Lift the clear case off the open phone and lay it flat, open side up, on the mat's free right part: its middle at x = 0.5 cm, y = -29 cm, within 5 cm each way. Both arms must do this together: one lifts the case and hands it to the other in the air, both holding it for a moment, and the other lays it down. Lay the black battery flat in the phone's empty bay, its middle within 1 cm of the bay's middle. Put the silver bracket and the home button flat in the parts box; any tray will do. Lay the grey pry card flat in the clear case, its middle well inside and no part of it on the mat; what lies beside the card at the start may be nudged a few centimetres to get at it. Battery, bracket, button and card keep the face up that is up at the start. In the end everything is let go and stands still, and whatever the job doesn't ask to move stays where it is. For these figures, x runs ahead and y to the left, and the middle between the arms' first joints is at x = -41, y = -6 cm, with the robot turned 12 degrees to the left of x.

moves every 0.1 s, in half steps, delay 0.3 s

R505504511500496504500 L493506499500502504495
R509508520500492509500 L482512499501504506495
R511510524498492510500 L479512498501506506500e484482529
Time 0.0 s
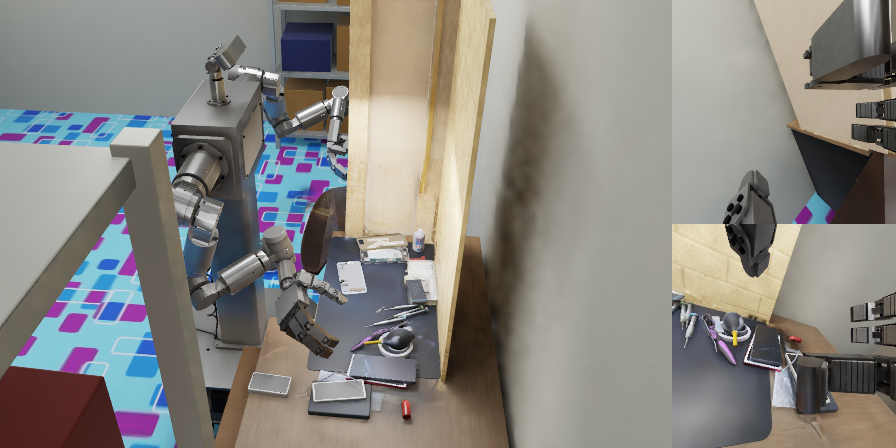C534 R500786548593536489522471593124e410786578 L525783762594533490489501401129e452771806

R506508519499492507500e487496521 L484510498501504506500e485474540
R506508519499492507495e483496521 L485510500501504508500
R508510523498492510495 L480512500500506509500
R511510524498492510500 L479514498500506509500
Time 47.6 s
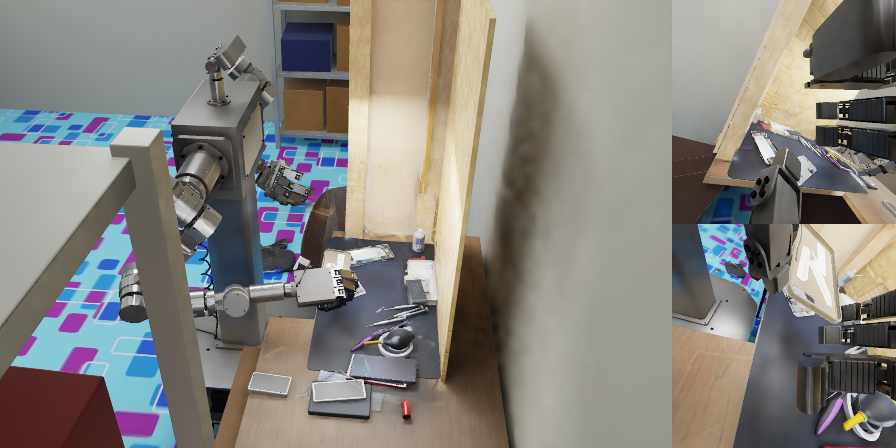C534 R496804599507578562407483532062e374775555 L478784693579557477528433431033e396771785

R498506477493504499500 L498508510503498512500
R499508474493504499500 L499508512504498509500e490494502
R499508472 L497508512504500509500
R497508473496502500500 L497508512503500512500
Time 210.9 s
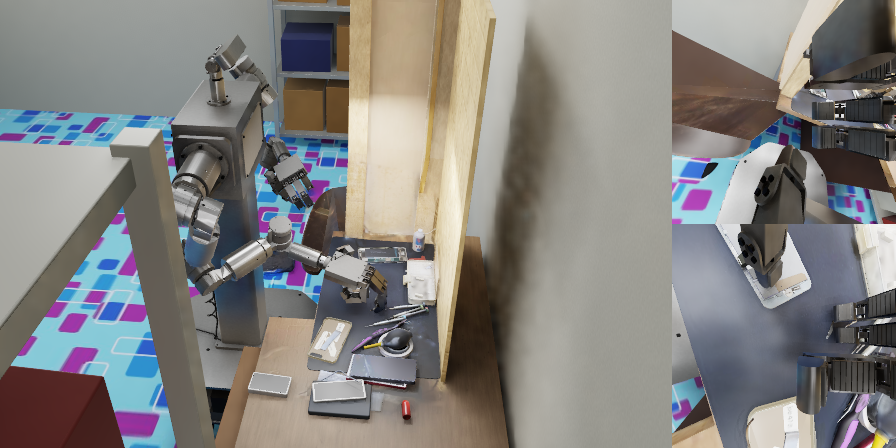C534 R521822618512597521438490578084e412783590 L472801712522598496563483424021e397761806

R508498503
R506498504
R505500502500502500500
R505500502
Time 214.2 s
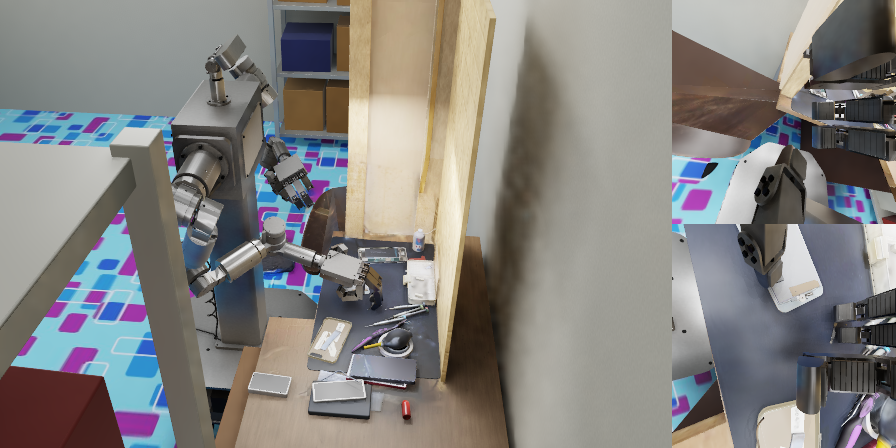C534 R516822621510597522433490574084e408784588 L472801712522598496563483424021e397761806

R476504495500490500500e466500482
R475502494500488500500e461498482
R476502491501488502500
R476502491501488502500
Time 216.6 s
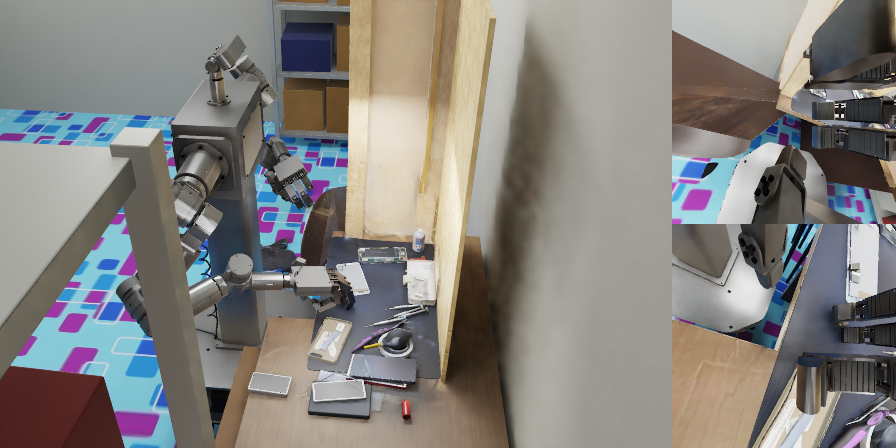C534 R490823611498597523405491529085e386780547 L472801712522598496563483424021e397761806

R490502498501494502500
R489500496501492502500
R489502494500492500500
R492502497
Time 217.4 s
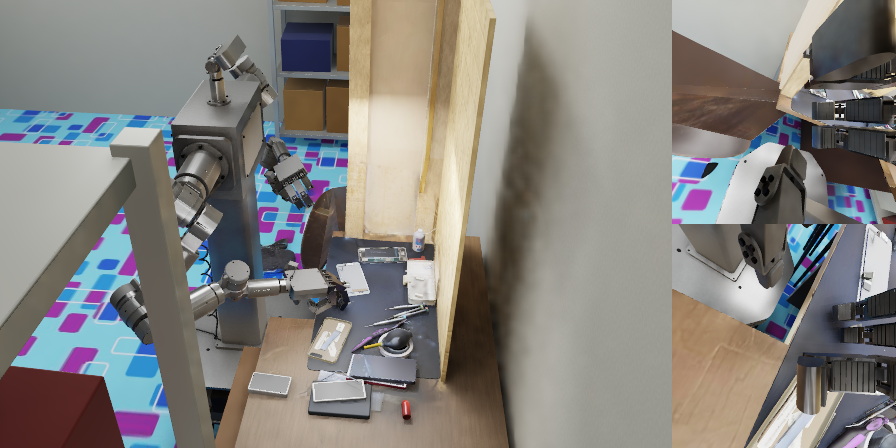C534 R486823609496597522402491518084e386776537 L472801712522598496563483424021e397761806

R493502499
R494500501500496500500
R495500498
R495502498501496502500
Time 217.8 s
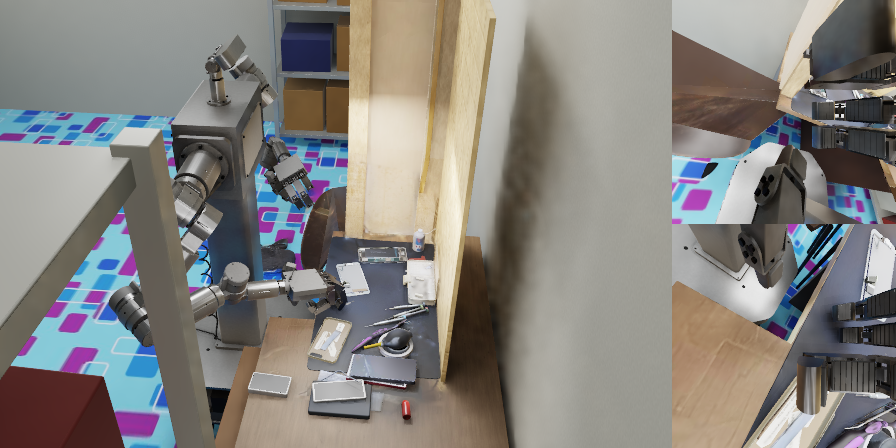C534 R484823608495597522401491514084e387775534 L472801712522598496563483424021e397761806

R495502498e509494485
R495500498500496500500
R495500498
R495500498500496500500
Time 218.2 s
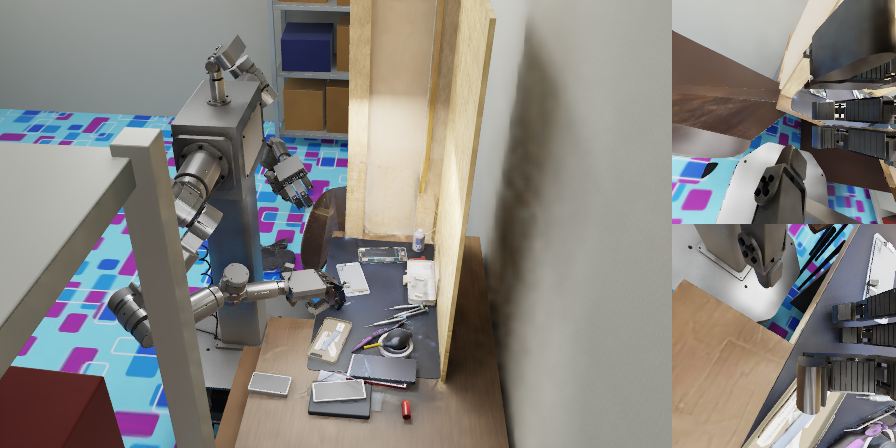C534 R483823608494597522401491511085e387774532 L472801712522598496563483424021e397761806

R496500500
R496502500
R496502500501498502500
R495500498501496502500
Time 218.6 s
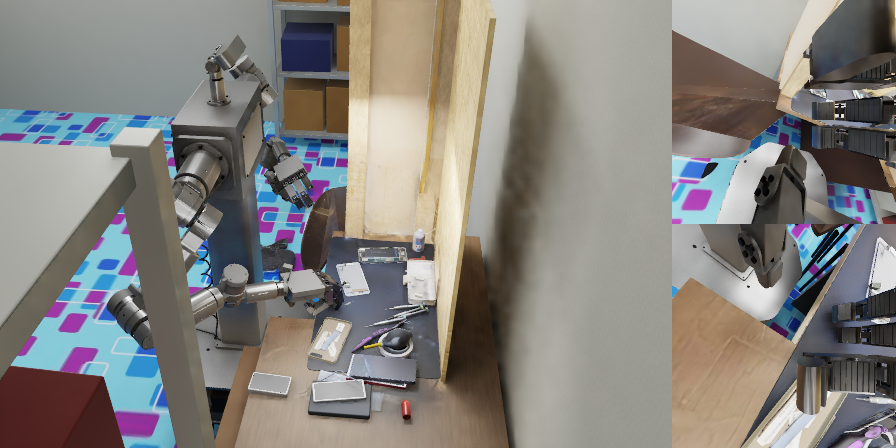C534 R482823607493597522401491509084e388773530 L472801712522598496563483424021e397761806

R495500498
R496500500502496499500
R497500499
hold
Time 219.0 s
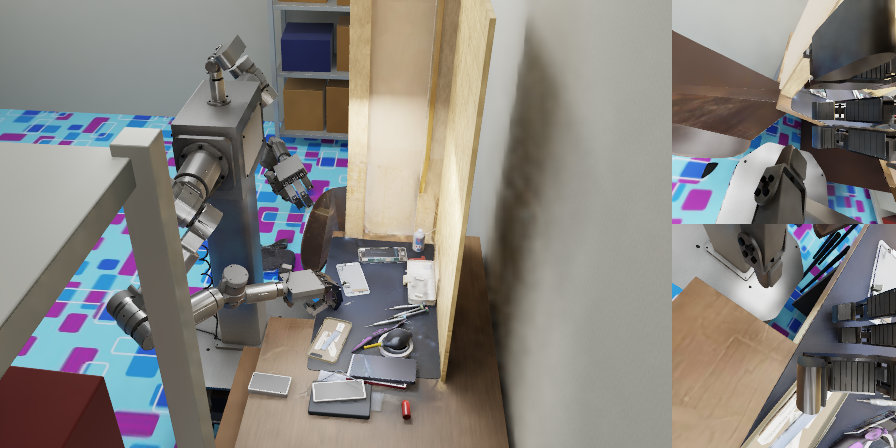C534 R482823607493597522401491507084e388772528 L472801712522598496563483424021e397761806

hold
hold
hold
hold
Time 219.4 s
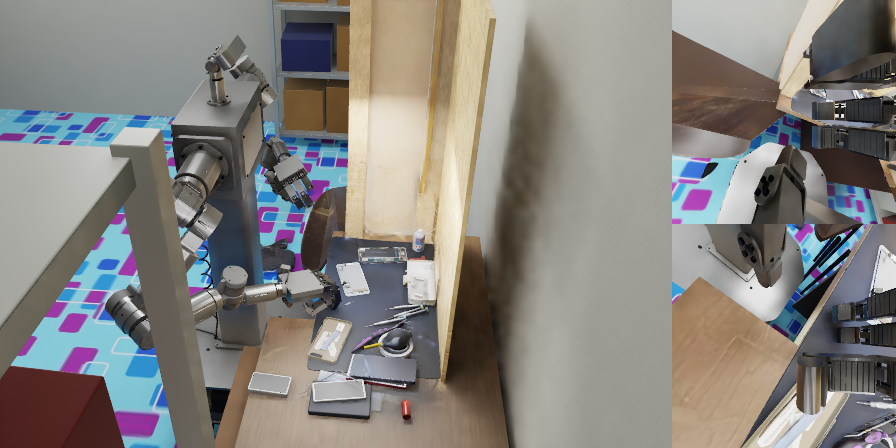C534 R481823607492597522401491505084e388772528 L472801712522598496563483424021e397761806

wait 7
R512490503500502500500
R524482505500504500500
R527482506500510500500
R523486507500514500500
R523486507500514500500
R524486509500514500500
R518490507500512500500
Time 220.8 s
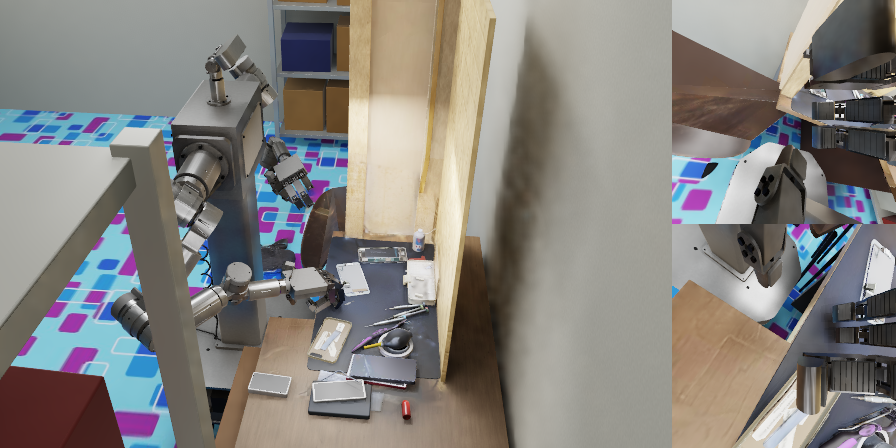C534 R484821608493597522401490510084e392773528 L472801712522598496563483424021e397761806

R520492506500512500500
R526494508500514500500
R527494507501516502500
R527494507500516500500
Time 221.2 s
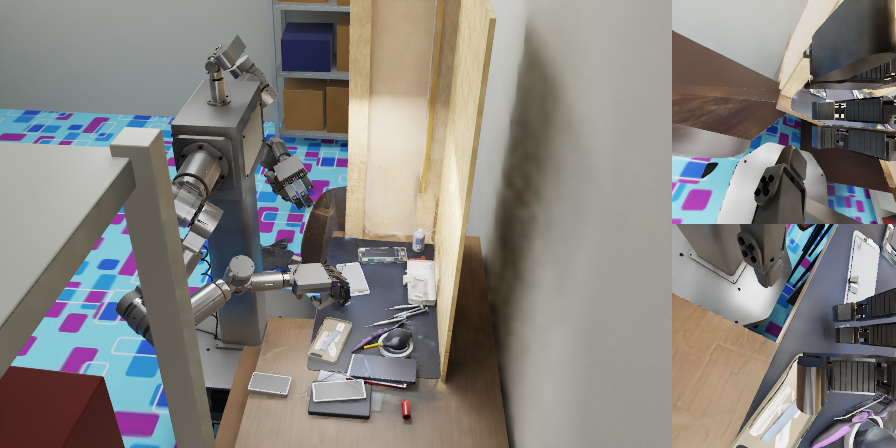C534 R488818610495597522402490519084e393777533 L472801712522598496563483424021e397761806

R528494509502516499500e493518558
R515496504502508499500e489510540
R513498505500506500500
R520500506500510500500
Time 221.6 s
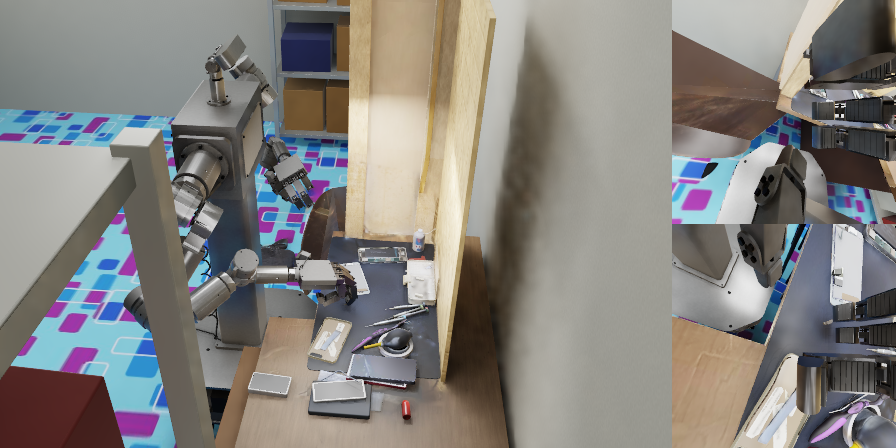C534 R494817612497597523405490531084e394781543 L472801712522598496563483424021e397761806

R522498505502512499500
R520498504500510500500
R518500505500508500500
R517500503500508500500e496504539
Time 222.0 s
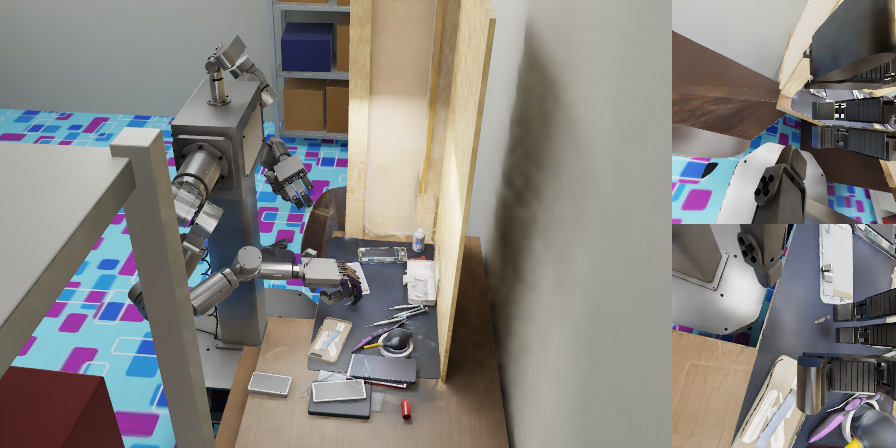C534 R498816613499597524408490537084e393783551 L472801712522598496563483424021e397761806

R514498502500508500500e494504540
R512498503500506500500
R512500501500506500500
R507500501
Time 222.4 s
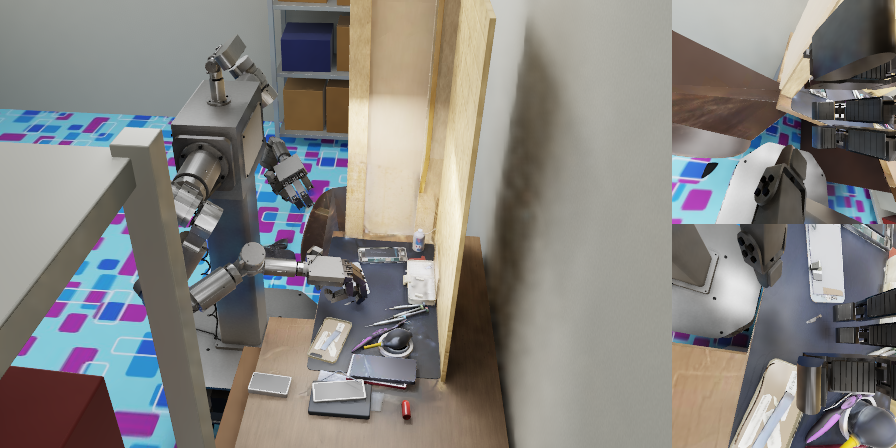C534 R502816614500597524410490542084e394784558 L472801712522598496563483424021e397761806

R507500501
R510500502500504500500
R508500503e493500529
R507500501500504500500e493498527
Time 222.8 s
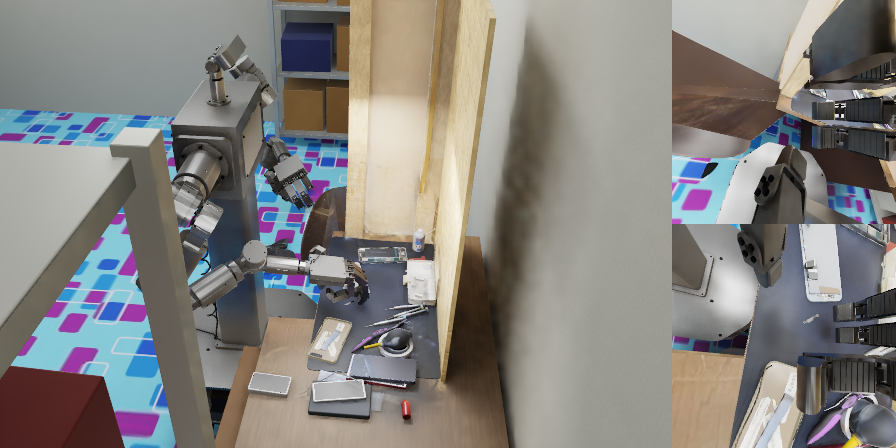C534 R504816614501597524412490545084e394785563 L472801712522598496563483424021e397761806

R507500501
R507500501500504500500
R505500502
R504498500
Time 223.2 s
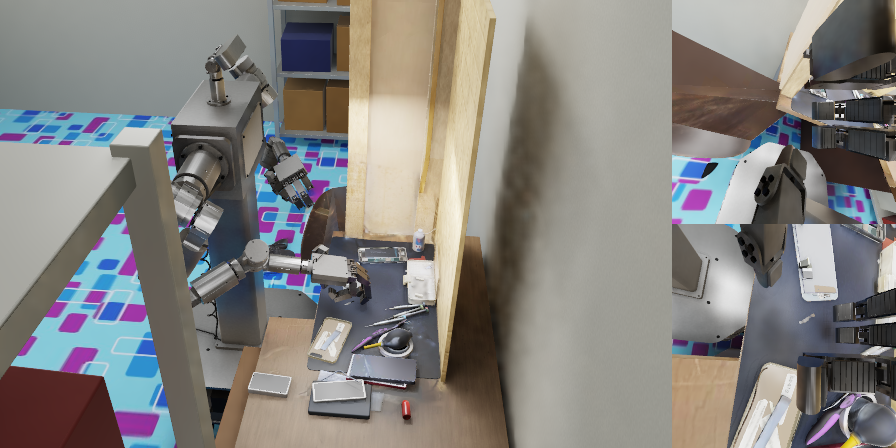C534 R505816615502597524413490548084e394785567 L472801712522598496563483424021e397761806

R504500500500502500500
R505500502
R505500502500504500500
R504500500e497498519
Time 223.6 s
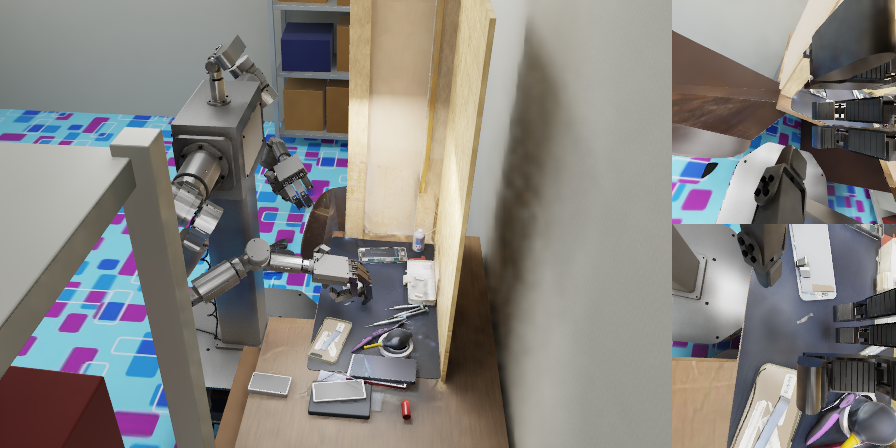C534 R506816615502597524414490549084e394785568 L472801712522598496563483424021e397761806

R506500499
R505500502500502500500
R504500500
R504498500499504498500
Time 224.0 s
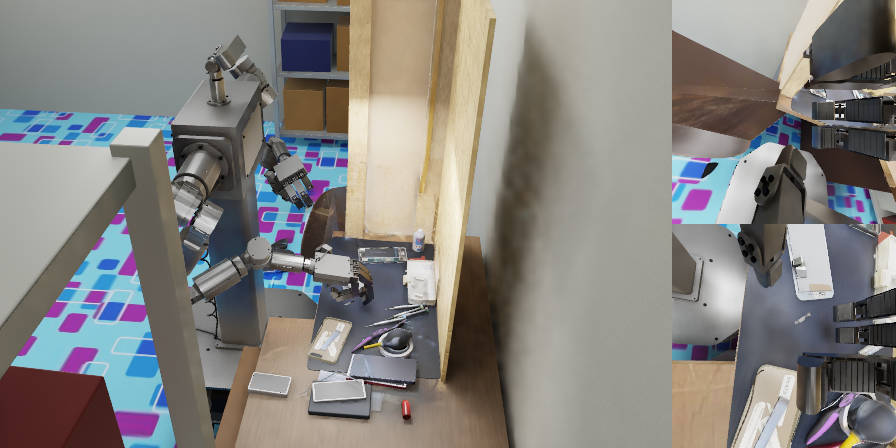C534 R508816615502597524415489551084e394785572 L472801712522598496563483424021e397761806

R505500502
hold
hold
hold
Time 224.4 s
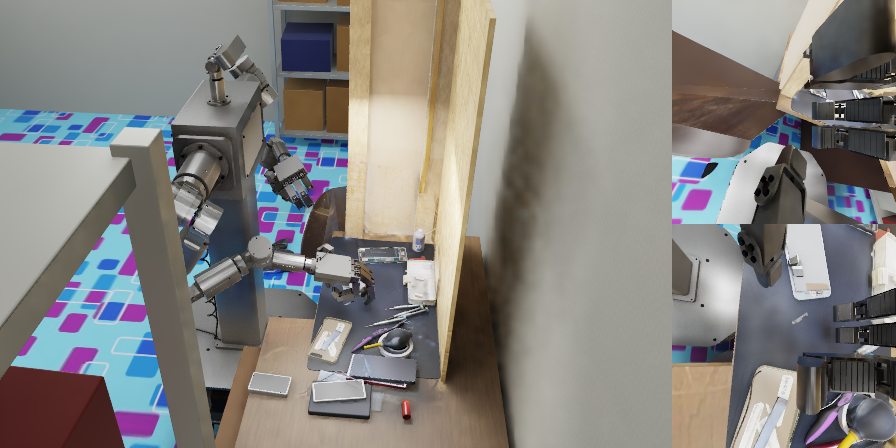C534 R509816615503597523416490553084e395785573 L472801712522598496563483424021e397761806

hold
R498498496501490502500
R497496493499480503500
R493496490499472503500
R492496488500466504500
R493496485498464505500
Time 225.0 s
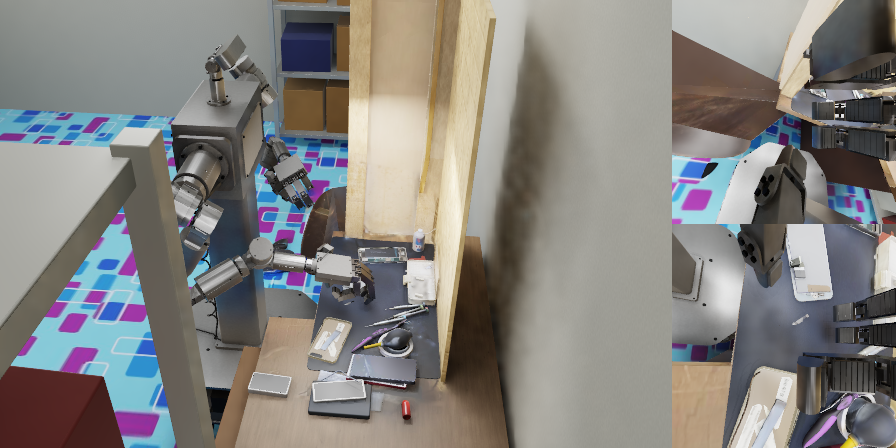C534 R508816615501597523413489549084e397785569 L472801712522598496563483424021e397761806

R494496487498466505500
R494496487500466504500
R493496485499464503500
R494496483497464503500
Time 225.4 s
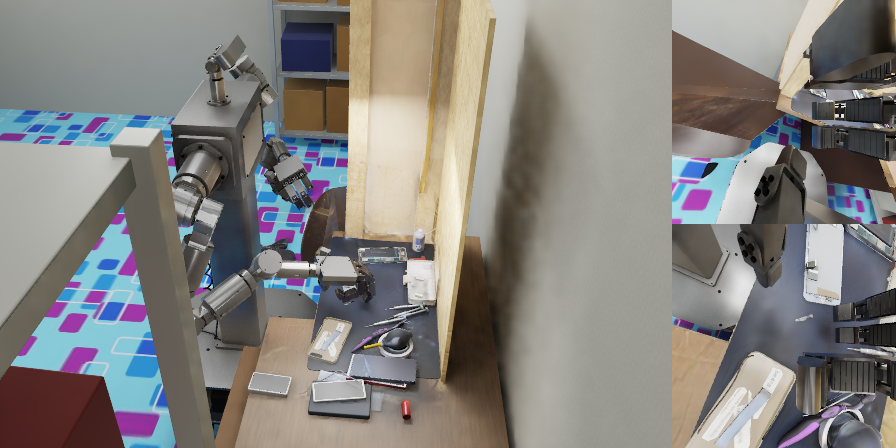C534 R507815613492597522404486526084e408783545 L472801712522598496563483424021e397761806

R495498485497466503500
R498498490499480503500
R497500493498480501500
R496502495498470501500
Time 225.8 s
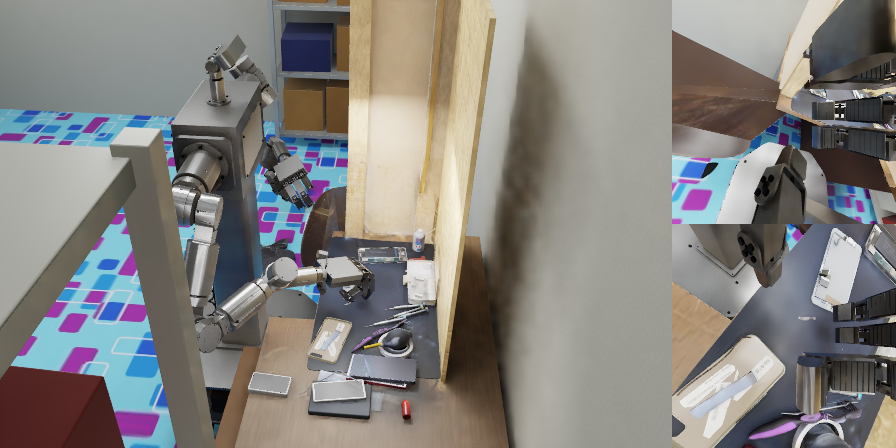C534 R506814611486597519401485503084e421773525 L472801712522598496563483424021e397761806

R498502495498466501500
R498500496500466500500
R498502496500466500500
R497502499499464498500
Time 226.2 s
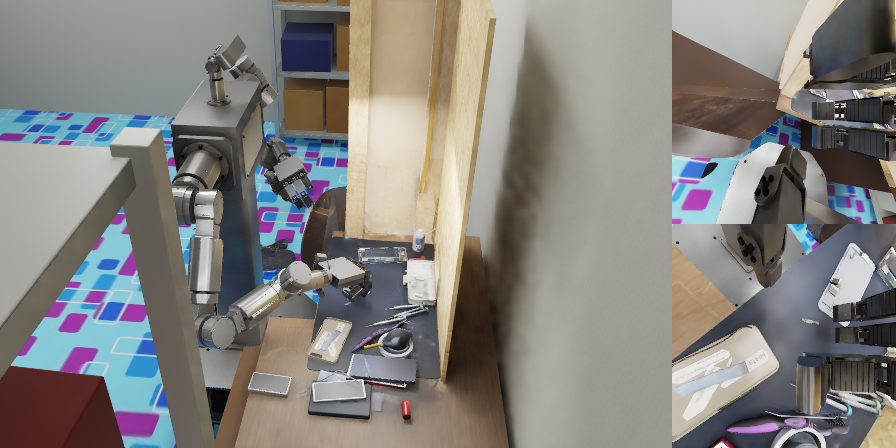C534 R505814610480597514403483480084e433761515 L472801712522598496563483424021e397761806

R498502496499464498500
R498502496500464500500
R501504497499466498500e527496516
R501502497501468497500e516514521
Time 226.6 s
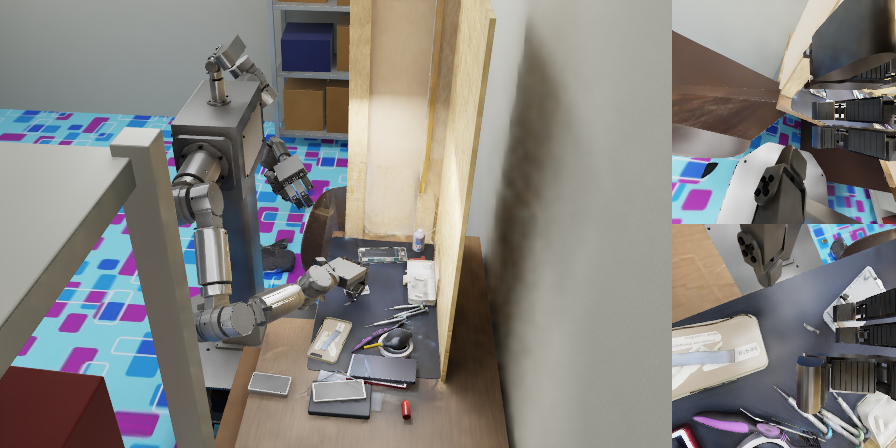C534 R503815610477597508412483455084e444750511 L472801712522598496563483424021e397761806

R503506497498480496500
R502502499500492500500
R503504497500492500500
R501504497500492500500e494520511
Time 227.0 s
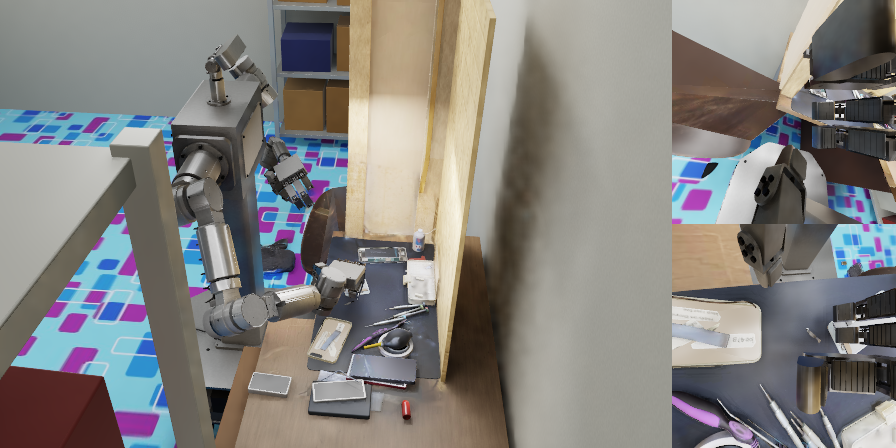C534 R503816608476597502425483436084e450748514 L472801712522598496563483424021e397761806

R502502499499494498500e490524511
R504506498499494498500
R502504499500492500500
R501504497500492500500
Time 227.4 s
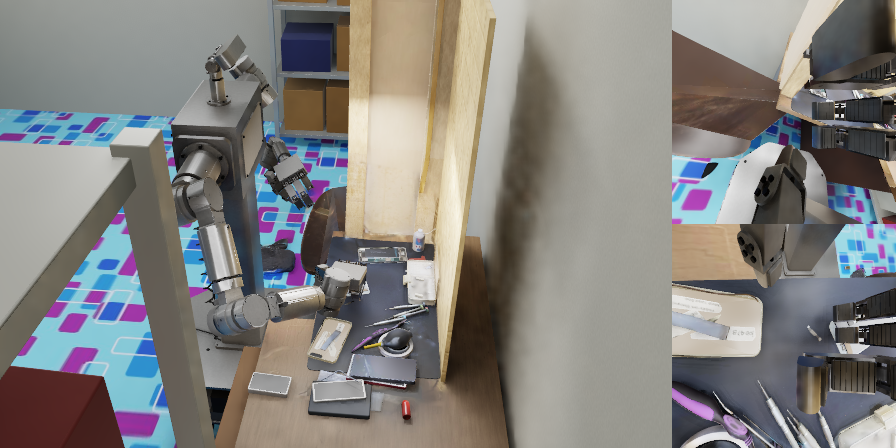C534 R503817608475597501428482433084e451749515 L472801712522598496563483424021e397761806

R502502499
R502502499500496500500e494516511
R504504498500494500500e495520513
R504504498
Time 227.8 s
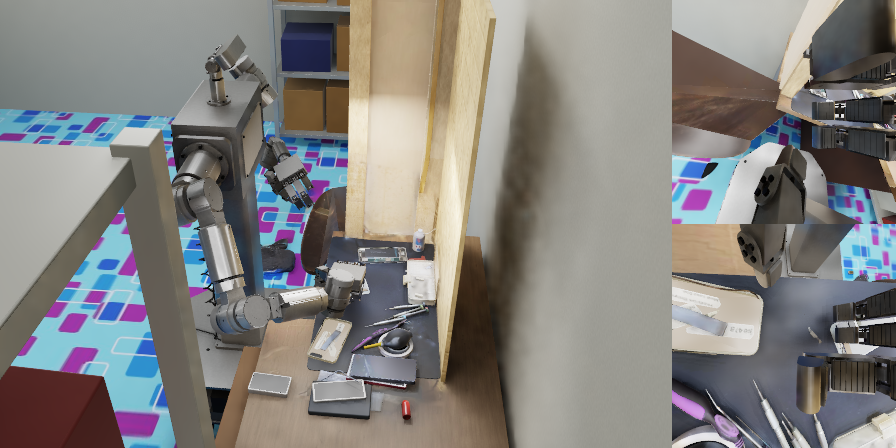C534 R503818608475597500432483428084e452751518 L472801712522598496563483424021e397761806

R502504499500494500500
R501504497
hold
hold
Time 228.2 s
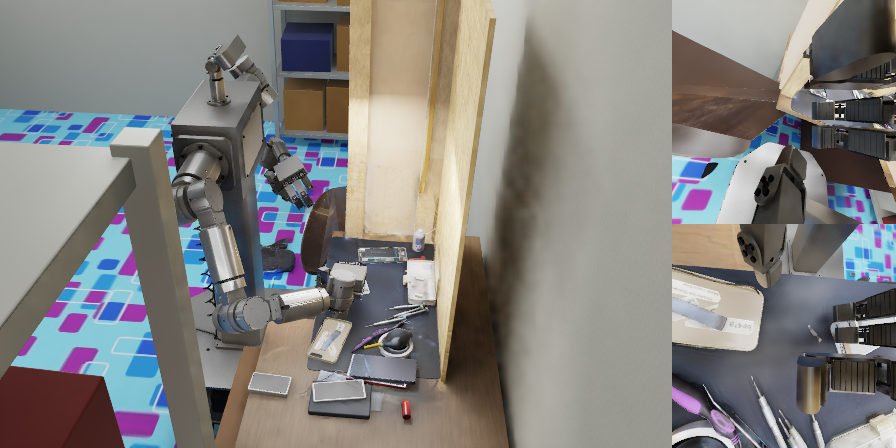C534 R504819607476597499435483426084e452753520 L472801712522598496563483424021e397761806

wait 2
R502500499
R501502497
R501502497
R502502495
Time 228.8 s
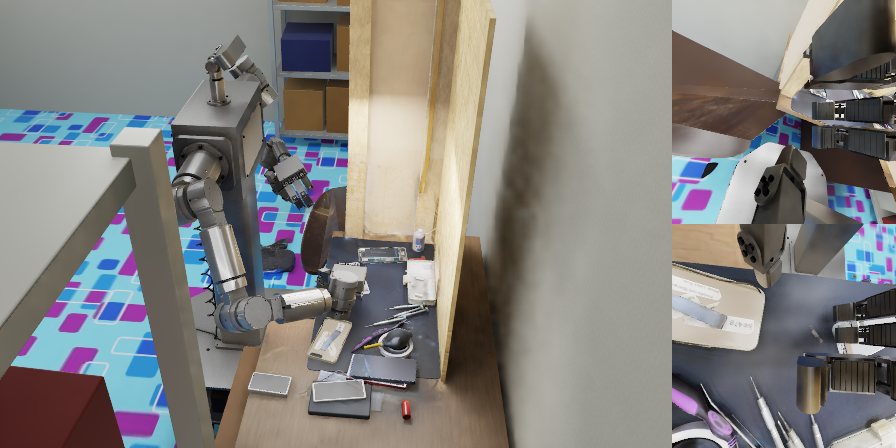C534 R504819607476597498436483425084e452754521 L472801712522598496563483424021e397761806

R502502495
R503502497
R503502497
R501502497e494512505
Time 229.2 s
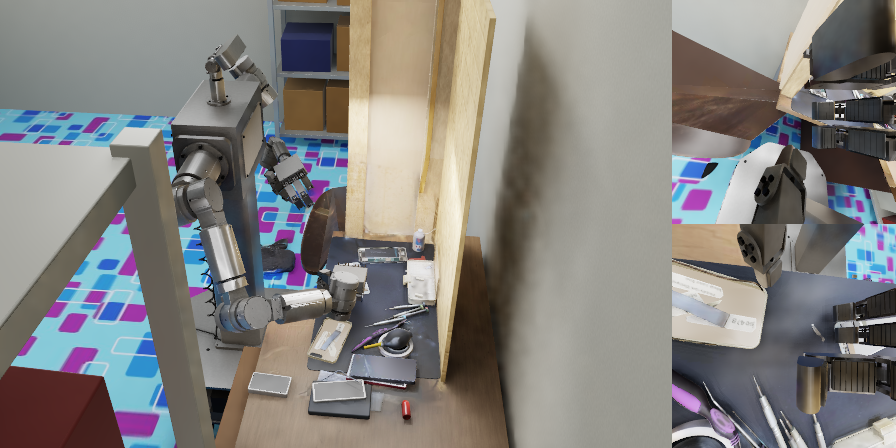C534 R504819606476597498436483425084e452754521 L472801712522598496563483424021e397761806

R500504500e492512506
R500508500
R500506500
R499504498
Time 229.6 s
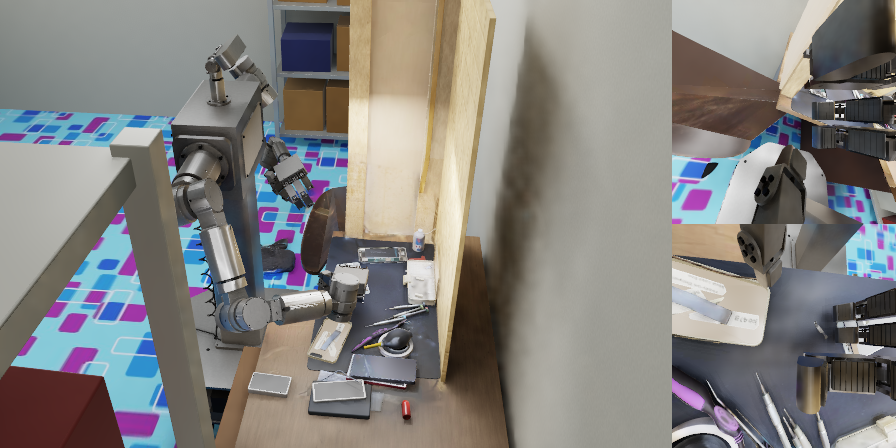C534 R505820605476597498436482425084e452755521 L472801712522598496563483424021e397761806

R500504500
hold
R500504500
R499504498
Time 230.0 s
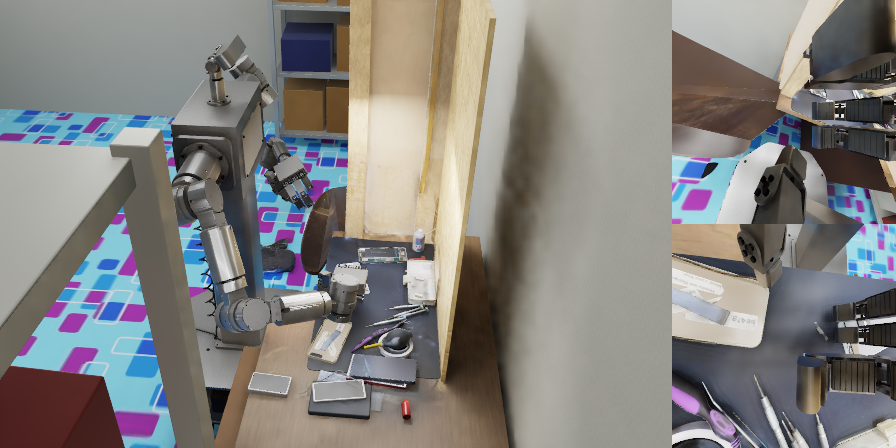C534 R505821606476597498436483425084e451756522 L472801712522598496563483424021e397761806

R499504498
R502506499
R500500500
R500500500
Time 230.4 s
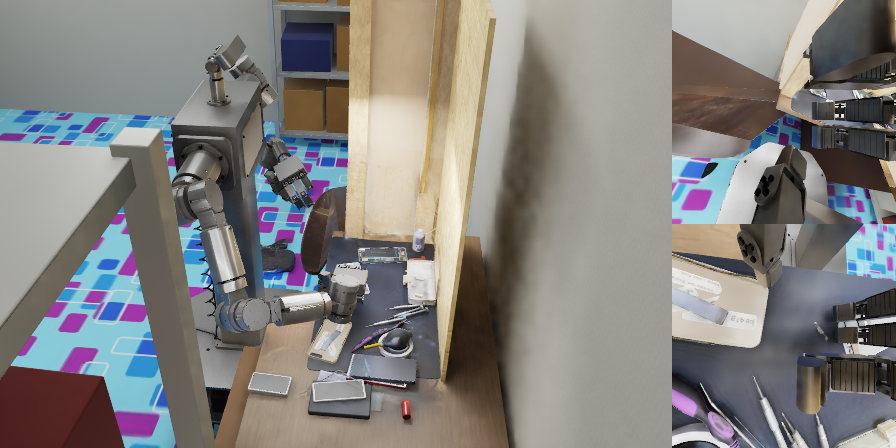C534 R505821606476597499436483425084e451756522 L472801712522598496563483424021e397761806

hold
hold
hold
R498500490
